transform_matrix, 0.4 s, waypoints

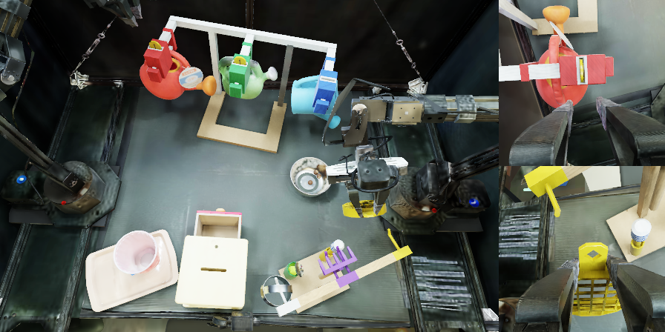R -106 -260 225, -70 -21 -68, -4 96 -26, 24. L 288 259 374, -6 -34 -94, -98 20 -1, 21. Camera -317 -1 840, 45 -1 -89, 2 -100 2
right matrix: -0.709 -0.041 -0.704 -0.106 0.155 0.965 -0.212 -0.260 0.688 -0.260 -0.678 0.225; gripper: 0.024
left matrix: -0.191 -0.980 -0.065 0.288 -0.919 0.201 -0.338 0.259 0.344 -0.005 -0.939 0.374; gripper: 0.021

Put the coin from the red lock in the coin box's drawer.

right matrix: -0.657 -0.294 -0.695 -0.117 -0.125 0.951 -0.284 -0.270 0.744 -0.100 -0.661 0.245; gripper: 0.018
left matrix: -0.191 -0.979 -0.066 0.288 -0.919 0.202 -0.339 0.259 0.345 -0.004 -0.939 0.374; gripper: 0.020
